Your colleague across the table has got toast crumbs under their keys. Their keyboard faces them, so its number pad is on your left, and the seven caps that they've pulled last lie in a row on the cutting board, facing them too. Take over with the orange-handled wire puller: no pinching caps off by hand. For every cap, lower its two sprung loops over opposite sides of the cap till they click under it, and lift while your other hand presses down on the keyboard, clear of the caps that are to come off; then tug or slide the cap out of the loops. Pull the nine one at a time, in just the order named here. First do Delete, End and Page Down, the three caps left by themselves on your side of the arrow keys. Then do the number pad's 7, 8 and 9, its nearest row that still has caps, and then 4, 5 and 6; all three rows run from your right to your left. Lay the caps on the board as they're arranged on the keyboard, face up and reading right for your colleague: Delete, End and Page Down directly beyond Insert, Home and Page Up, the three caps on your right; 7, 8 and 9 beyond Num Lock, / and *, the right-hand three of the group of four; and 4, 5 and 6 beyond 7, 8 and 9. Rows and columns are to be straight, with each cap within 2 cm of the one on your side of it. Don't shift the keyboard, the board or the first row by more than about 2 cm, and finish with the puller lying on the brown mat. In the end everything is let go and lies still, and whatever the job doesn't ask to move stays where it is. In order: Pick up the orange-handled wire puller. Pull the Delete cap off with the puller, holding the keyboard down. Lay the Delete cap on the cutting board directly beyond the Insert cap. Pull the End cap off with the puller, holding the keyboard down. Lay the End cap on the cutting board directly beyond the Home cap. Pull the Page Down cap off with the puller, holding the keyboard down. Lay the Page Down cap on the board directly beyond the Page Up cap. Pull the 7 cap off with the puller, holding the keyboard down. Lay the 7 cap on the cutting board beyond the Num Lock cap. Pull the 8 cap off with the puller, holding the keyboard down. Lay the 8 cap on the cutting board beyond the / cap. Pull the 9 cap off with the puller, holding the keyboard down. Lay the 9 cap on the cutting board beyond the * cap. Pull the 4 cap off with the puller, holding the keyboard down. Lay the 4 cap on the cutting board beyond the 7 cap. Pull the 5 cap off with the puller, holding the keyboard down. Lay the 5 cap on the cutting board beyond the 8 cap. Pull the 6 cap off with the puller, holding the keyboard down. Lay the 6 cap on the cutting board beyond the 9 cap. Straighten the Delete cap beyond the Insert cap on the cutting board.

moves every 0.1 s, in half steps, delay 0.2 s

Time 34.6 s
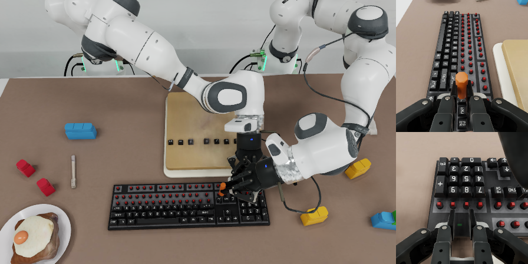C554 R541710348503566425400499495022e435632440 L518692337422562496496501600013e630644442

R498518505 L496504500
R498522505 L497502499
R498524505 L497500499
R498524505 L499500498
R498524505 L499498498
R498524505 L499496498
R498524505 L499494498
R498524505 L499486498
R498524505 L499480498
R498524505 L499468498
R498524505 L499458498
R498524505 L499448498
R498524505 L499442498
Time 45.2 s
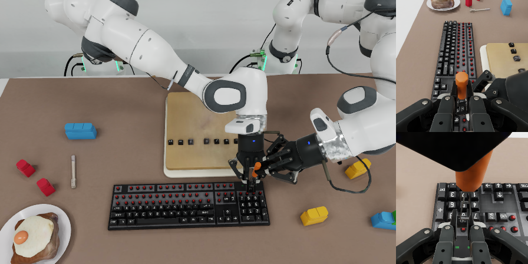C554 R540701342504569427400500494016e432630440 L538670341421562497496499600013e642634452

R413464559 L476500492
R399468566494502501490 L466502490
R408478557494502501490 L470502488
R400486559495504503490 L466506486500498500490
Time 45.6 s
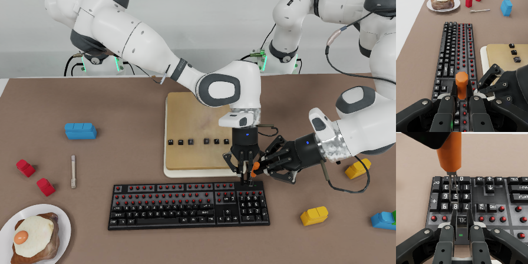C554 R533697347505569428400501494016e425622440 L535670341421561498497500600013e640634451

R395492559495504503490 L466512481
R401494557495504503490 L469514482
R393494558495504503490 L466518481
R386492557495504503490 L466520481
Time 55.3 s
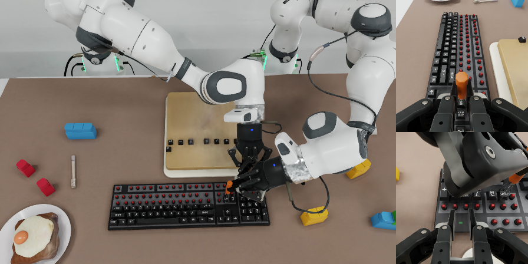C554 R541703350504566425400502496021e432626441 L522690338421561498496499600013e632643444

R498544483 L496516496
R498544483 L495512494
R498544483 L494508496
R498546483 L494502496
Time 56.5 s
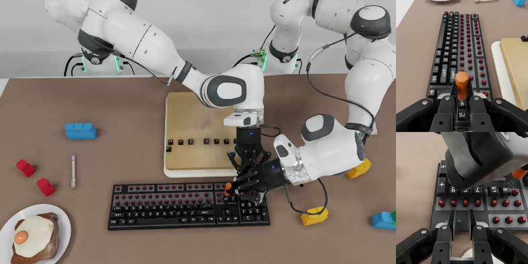C554 R541707350504567425400500496021e433628441 L521692337420560497496500600013e632644444

R499538485
R499538485
R499536485
R500536487
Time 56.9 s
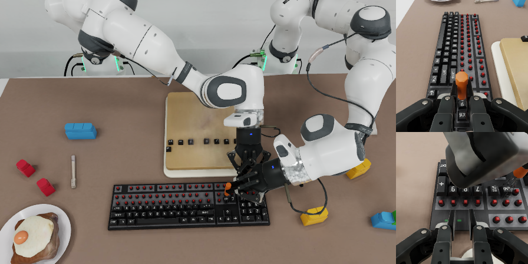C554 R541707350503566425400500496021e433629441 L521692337420560497496500600013e632645444

R502528490
R504516496
R505508502
R503508505
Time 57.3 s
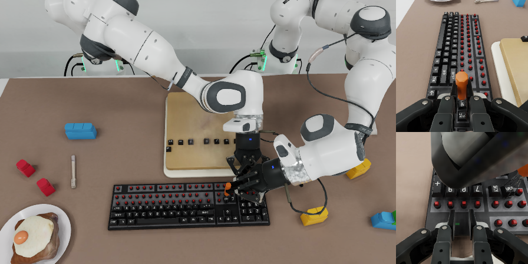C554 R541710347503566425400500496021e434632440 L521692337420560497496500600013e632645444

R501508506
R499508507
R499508507
R499512507
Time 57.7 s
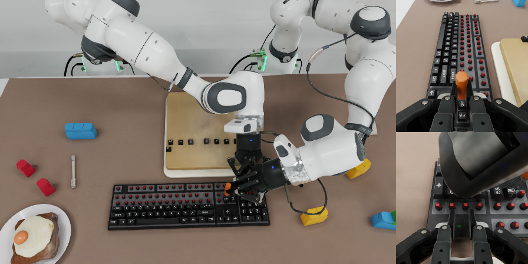C554 R541710347503566425400500496021e434632440 L521692337420560497496500600013e632645444

R499516507
R499520507
R499524507 L502498499
R499524507 L502494499
R499524507 L502488499
R499524507 L502480499
R499524507 L502470499
R499524507 L503460501
R499524507 L501450502
R499524507 L501446502
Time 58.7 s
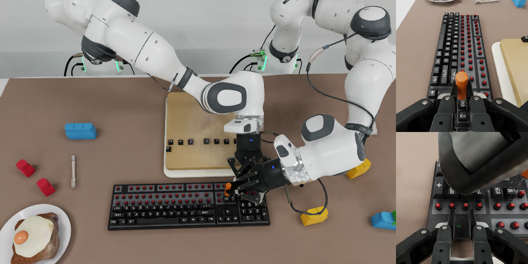C554 R541710347503566425400500496021e434632440 L521691337420560497496500600013e632645444

R499524507 L502448504
R499520507 L510460506
R499514507 L515470508504498496490
R499500507503498501534 L534476510504498494490
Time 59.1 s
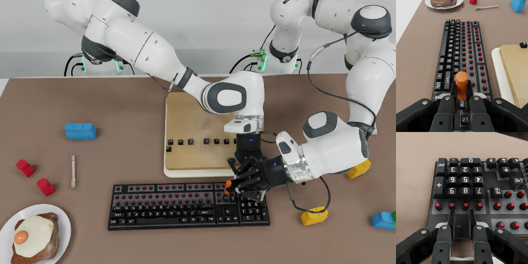C554 R541710347503566425400500496021e434632440 L521686336419558496496502600013e632644444

R499484507503498501534 L548480512505498493490
R499466507504500498533 L566482516505500493490
R498446505504500498521 L576482522504500494490
R492448502502502499509 L558482522
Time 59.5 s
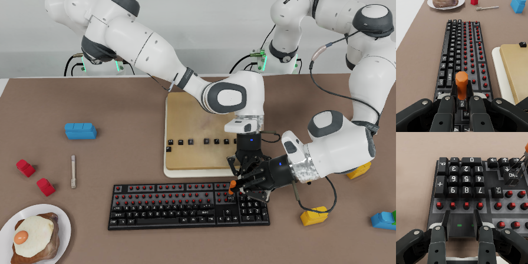C554 R542710348504567426400500495051e434632440 L528685335419559496495501600013e635644445

R487446496 L549482531
R483446493 L539484537
R481452494 L526484538
R480456488 L520484539
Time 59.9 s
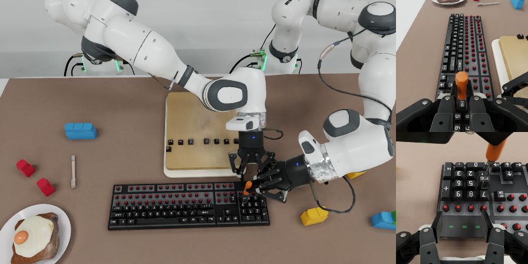C554 R543706347505567426400501494055e434632440 L536685335419559495494501600013e639644448

R479462481 L514484538
R479466481 L510486538
R481470480 L505486533
R484476481 L502486530
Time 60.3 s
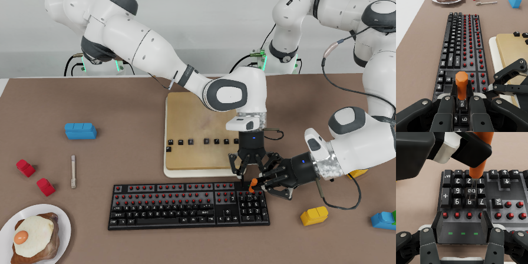C554 R542704344505567426400501494055e434632440 L538685337419559495495501600013e642643450

R487480482 L501486529
R488482481 L500486527
R490484485 L502488526
R491486487 L501488524
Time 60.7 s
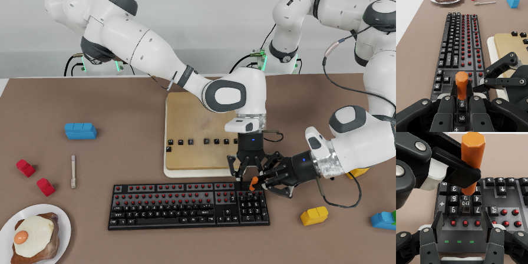C554 R541703341504567426400500495055e434632440 L538684338419559496495501600013e643643450

R495486489 L504488521
R496484493 L504490516
R498482496 L503494510
R499482498 L500498504
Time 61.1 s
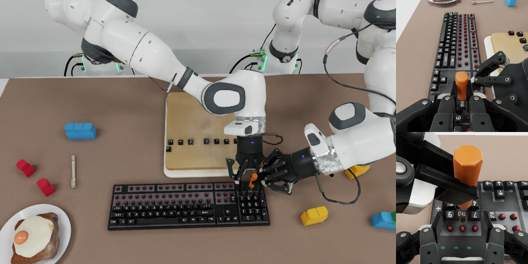C554 R540703340503567426400500495055e434633439 L539683341420560496496501600013e644641451

R500482500
R501482502 L498506496
R499484503 L497504495
R499486503 L497502495
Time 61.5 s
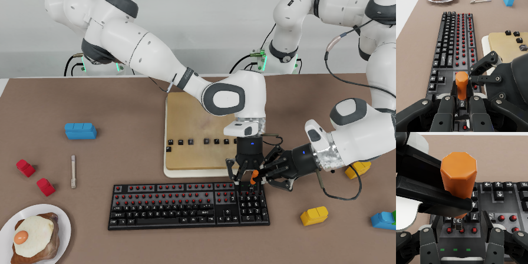C554 R540702339504568427400500495055e434633439 L539683342421561497496500600013e644639452

R496490502 L495498494
R494492501 L495498494
R494494501 L495498494
R494498501 L495498494
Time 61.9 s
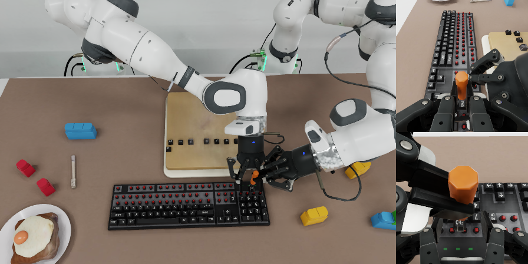C554 R541701339504568426400501495055e434633440 L539683342421561497496500600013e644639452

R495500503 L495498494
R496502504 L497498495
R498504505 L499498494
R498502505 L500500496
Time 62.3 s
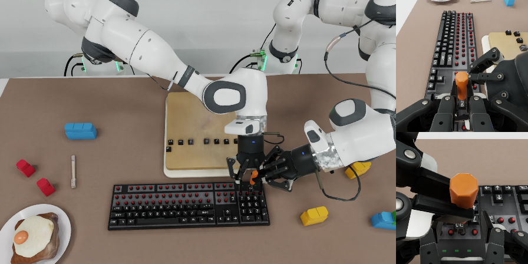C554 R540701339503567426400500496055e434633440 L539683342421561497496500600013e644639452

L502500495
L500500496
hold
hold
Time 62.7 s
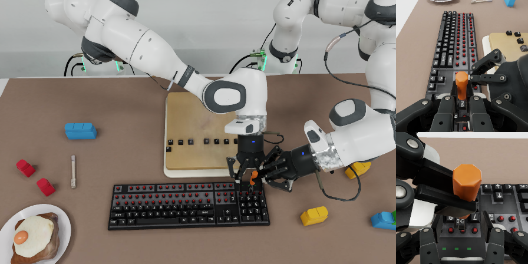C554 R540701340503567426400499495055e434632440 L539683341421561496496500600013e644639452

hold
hold
hold
hold
R498500501500500500460
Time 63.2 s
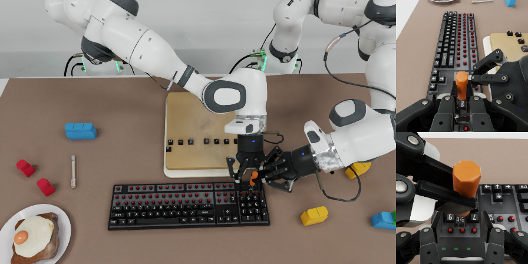C554 R540701340503567426400499495055e434632440 L539683341421561496495500600013e643639452

R498498501500500500460
R498498501500500500460
R497498499500500500471
R498500501500500500487
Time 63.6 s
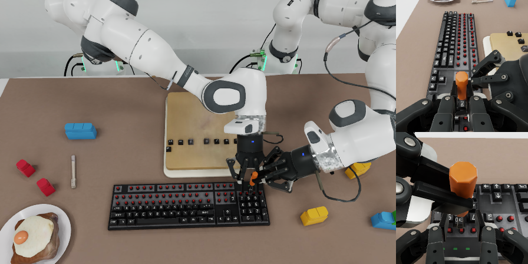C554 R540701340503567426400499495024e434632440 L539683341420561496495500600013e643640452

R499500498500500500495
L503492501
L503486501
L503468501
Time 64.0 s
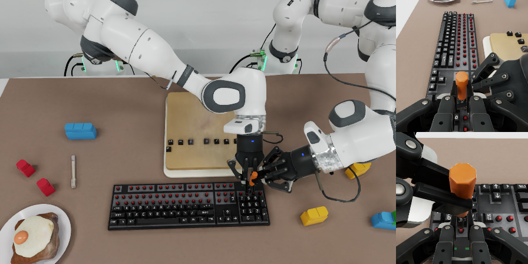C554 R540700340503567426400499496016e434631440 L538683341420560496495500600013e643640452

L503456501
R500504500 L501454502
R499510503 L502450504
R499518503 L501448502
R500520504 L501446502
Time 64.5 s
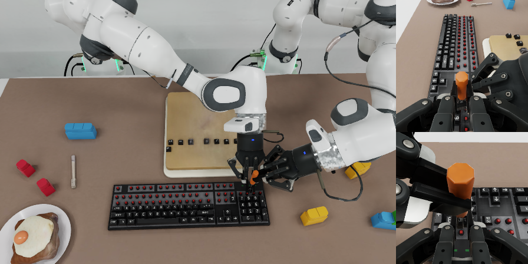C554 R540698339503566425400500496016e433631440 L539680341420560497496500600013e643639452

R500522504 L500444500
R499520503 L502450504
R501508497 L504472507
R504498496 L506482508504500494490
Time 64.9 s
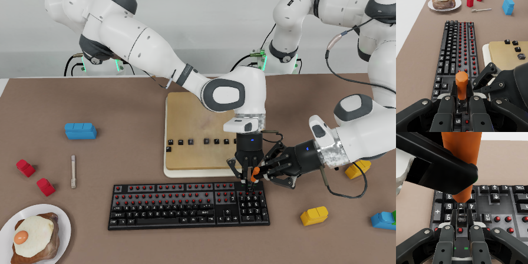C554 R539701340503567426400499495016e433631440 L538673340419558496496501600013e643639452

R506492495 L506482508504500494490
R506492495 L506484508504500494490
R506492495 L505488506501500493490
R507492496 L504492507501500493490
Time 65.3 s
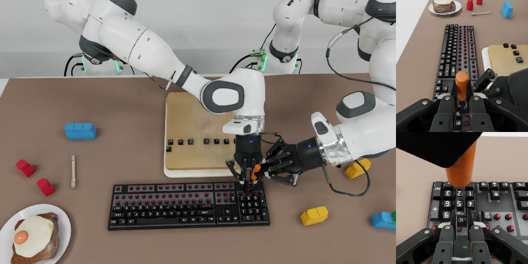C554 R539701340503568426400499495016e433631440 L538671340418558496496500600013e643638452

R505496497 L504494507501500493490
R505498497 L504494507501500493490
R504502498 L504494507501500493490
R504502500 L504496507501500493490
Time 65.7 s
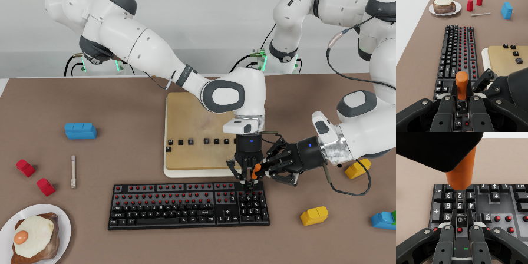C554 R539700340503567426400500496016e433631440 L538671340419558496496500600013e643637452

R504504500 L505500506502500495490
L504504504
L504508503
L503508501
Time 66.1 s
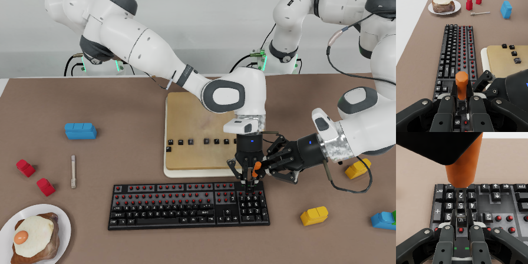C554 R540701340503567426400500496016e433632440 L538669341420560497496500600013e642635452

L501506502
R497498499
R497496499
L496498502
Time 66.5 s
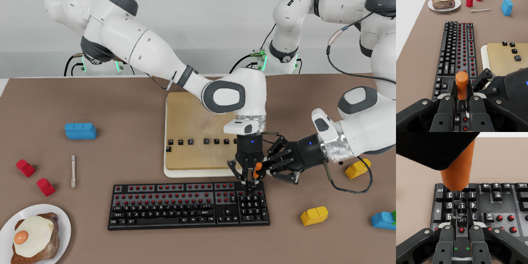C554 R540701340503568426400500496016e434632440 L539671341421561497496500600013e642634452

L496498502
L496498502
L496498502
L496498502
L496498502
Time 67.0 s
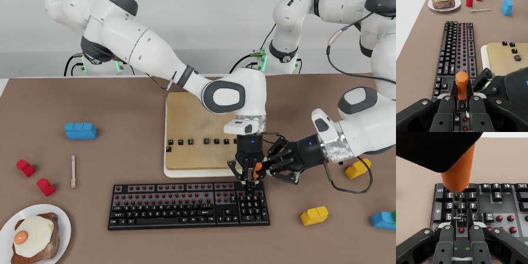C554 R540701340503567426400500495016e434632440 L539670341420561497496500600013e642635452

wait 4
R498498501
R497498504
R495496512
R491494518
R480490532
R468484543
R446480558 L496500497
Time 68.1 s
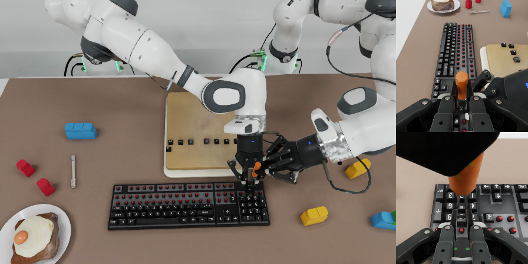C554 R540700340503567426400499495016e433630440 L538670341420560497496499600013e642635452

R427476568 L492500497
R411480576 L484500495
R401484579 L478502491
R411490572 L475502490
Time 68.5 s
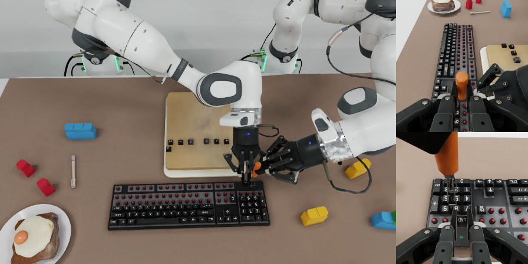C554 R535697346503567426400499495016e427622440 L538670341420560497496500600013e642635452

R411496572 L470504486
R410500574 L467508483
R414504570 L468510480
R409502573 L469516478
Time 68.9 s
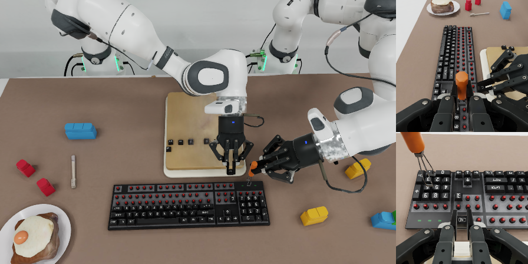C554 R522696355502567426400498495016e417610443 L534670341419559497497500600013e641635451

R404500573 L471520474502498499490
R407500569 L474520471
R403498569 L476524470
R401498570 L477526471
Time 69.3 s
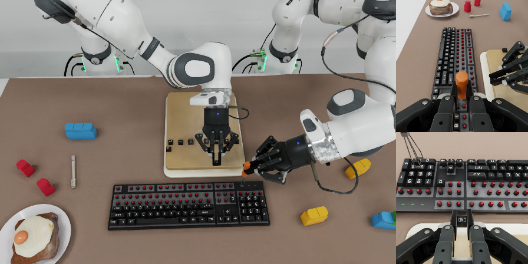C554 R513696362503567426400498495016e411602447 L531671341419559498497500600013e639636450

R412498562 L479526472
R412502562 L485530474
R411506563 L489536474
R431504550 L495530476
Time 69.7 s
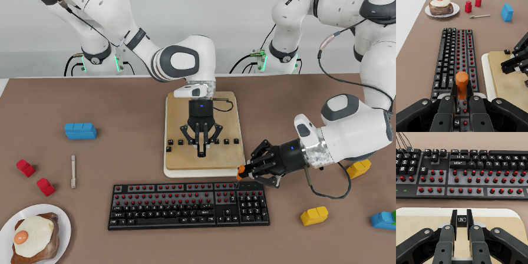C554 R501696370503567426400498494016e405593455 L527674340418558498497499600013e638638448

R435508544 L497534477
R439510539 L498538479
R455508531 L498532479496498496490
R460510527 L498536479496500496490
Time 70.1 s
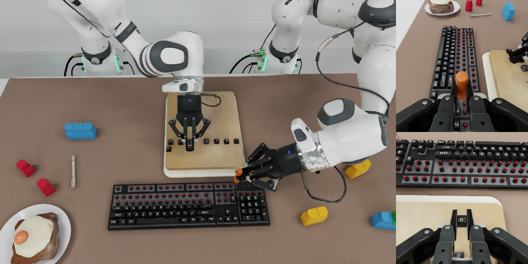C554 R493698375502567426400498495016e402588460 L527678340418557498496498600013e637640447

R467512523 L497538481496500496490
R474512520502502495490 L498540483496500496490
R479510517502502495490 L496540484495500494490
R484506513501502493490 L496536484495500494490
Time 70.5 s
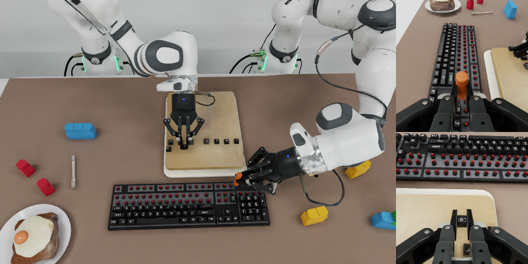C554 R490700377502567426400497495016e402587462 L527681339418557498496497600013e637641447

R486504512499502494490 L497532486495500494490
R487506511499502494490 L497524486495502494490
R487508509 L498520487495502494490
R487510509502504495490 L498516487495502494490
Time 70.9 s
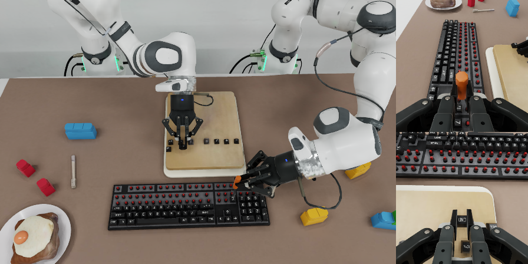C554 R489701377503567426400498494016e402587462 L527685339418557498496497600013e637643447

R487514506502504495490 L498516487495500494490
R485516505502504495490 L498514487495500494490
R485520505 L498514487495500494490
R485520505 L499512489497500495490
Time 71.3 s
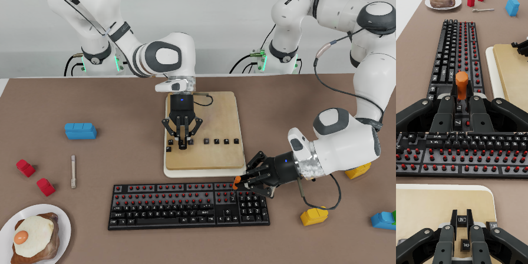C554 R489702378503567425400498494016e402587462 L527685339418557497496498600013e637643446

R486520507 L499508489
R487516506503502496490 L502504490
R490514507504502496490 L503500492
R492512506504502496490 L504498494
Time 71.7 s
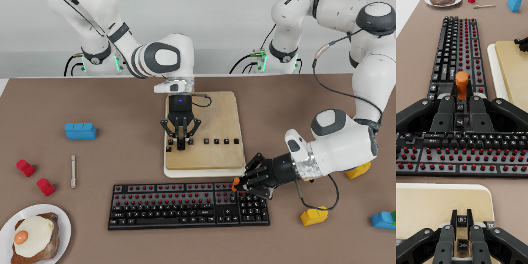C554 R488703378503566425400498494016e401587462 L526687338419559497496499600013e636643446

R492512506504502496490
R492512506504502496490
R492512506504502496490
R494512505504502494490 L500502504
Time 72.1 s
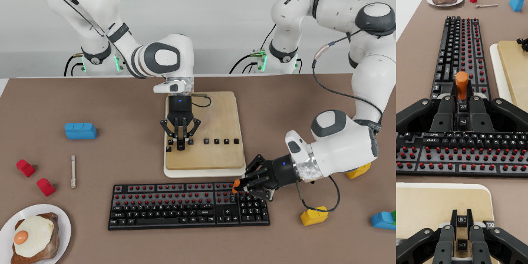C554 R487703378503566425400498494016e401587462 L527687337419559496495500600013e636643446

R495508503 L500502504
R498504501 L500500504
L502500504
L502500504
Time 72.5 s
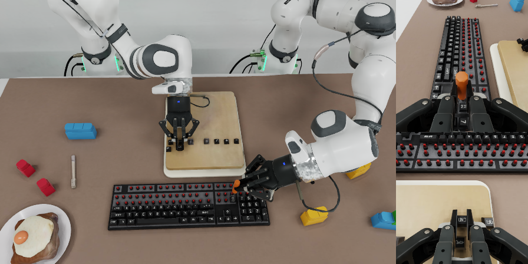C554 R486705378503568426400500495016e401587461 L527687337419559496495500600013e636643446

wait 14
R501500502
R501502502
R500504500500500500514
R500506500500502500506
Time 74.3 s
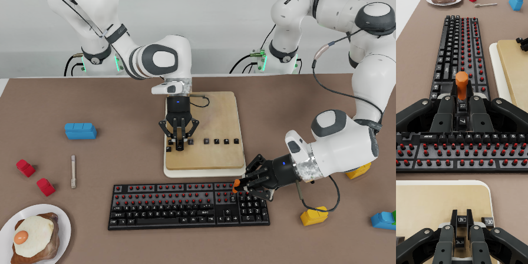C554 R487705378504567426400500495016e401587461 L527687337419559497496500600013e636643446

R500506500501502502506
R500506500 L499498503
R500500500
R499494498
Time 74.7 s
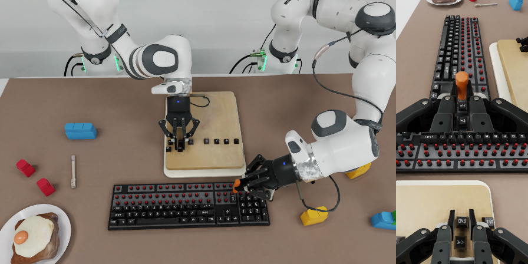C554 R487705378504567426400501495021e401587461 L527687337419559497496500600013e636643446

R499480498
R499466498
R504456494
R504448489
R512454483
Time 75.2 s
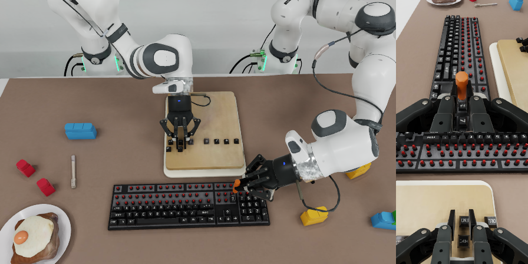C554 R489702378504567426400502495021e401587462 L527687337419559497496500600013e636643446

R519462479
R533476472
R545486469
R563496460
